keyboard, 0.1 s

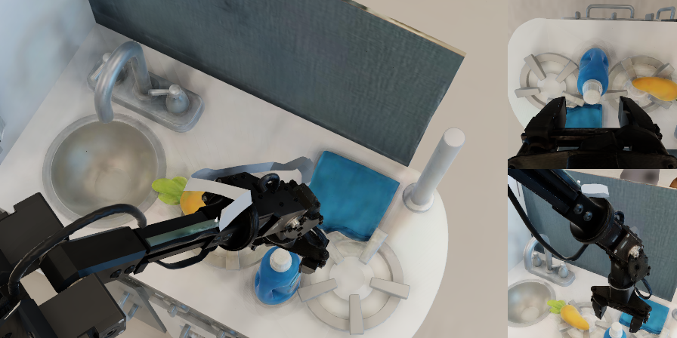R 29 819 215, 4 100 2, -90 2 44, 53. Camera 973, 0 94 35, 100 0 0

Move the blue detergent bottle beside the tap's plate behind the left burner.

-
